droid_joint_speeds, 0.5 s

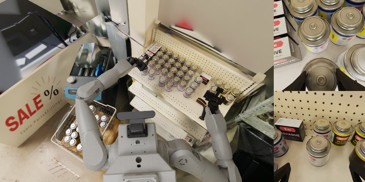R joints 36 -47 -42 127 -79 -35 -46, 436 -623 137, 75 -51 -42, -56 -83 1, 89. L joints 86 21 -94 -67 73 42 17, 778 -106 101, 35 -56 -76, -87 -50 -3, 44. Camera -104 -5 1197, 50 -1 -87, -6 -100 -2

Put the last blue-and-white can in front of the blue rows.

[0.00, 0.00, 0.00, 0.00, 0.00, 0.00, 0.00, 0.01, -0.01, -0.02, -0.01, 0.03, -0.01, -0.02, 0.01, 1.00]
